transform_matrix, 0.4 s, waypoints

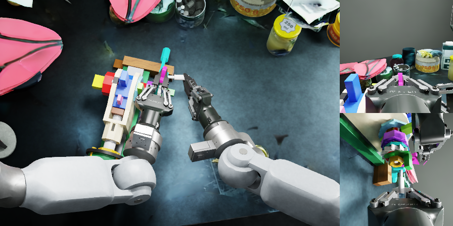R 542 -115 103, 93 19 -30, 34 -22 91, 14. L 549 -62 164, 87 -44 -23, -46 -89 -6, 10. Camera 91 33 1278, 30 -7 -95, -23 -97 0
right matrix: -0.104 0.340 0.935 0.542 0.958 -0.220 0.187 -0.115 0.269 0.914 -0.303 0.103; gripper: 0.014
left matrix: 0.180 -0.461 0.869 0.549 -0.159 -0.885 -0.437 -0.062 0.971 -0.060 -0.233 0.164; gripper: 0.010

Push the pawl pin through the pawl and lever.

right matrix: 0.031 0.222 0.975 0.533 0.988 -0.153 0.004 -0.114 0.150 0.963 -0.224 0.106; gripper: 0.000
left matrix: 0.179 -0.462 0.868 0.549 -0.159 -0.885 -0.438 -0.062 0.971 -0.060 -0.232 0.164; gripper: 0.000
